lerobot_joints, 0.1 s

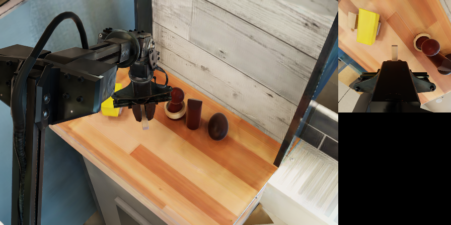R joints 26 34 3 1 54 -26, 330 163 67, -3 -2 -100, 79 -61 -1, 10. Camera 38 -166 672, 43 40 -81, 68 -74 0
{"j1.pos": 26.4, "j2.pos": 34.5, "j3.pos": 3.2, "j4.pos": 0.7, "j5.pos": 53.6, "j6.pos": -26.0, "grip.pos": 18}

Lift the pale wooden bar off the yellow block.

{"j1.pos": 20.3, "j2.pos": 33.3, "j3.pos": 7.5, "j4.pos": 1.0, "j5.pos": 50.1, "j6.pos": -36.3, "grip.pos": 0}
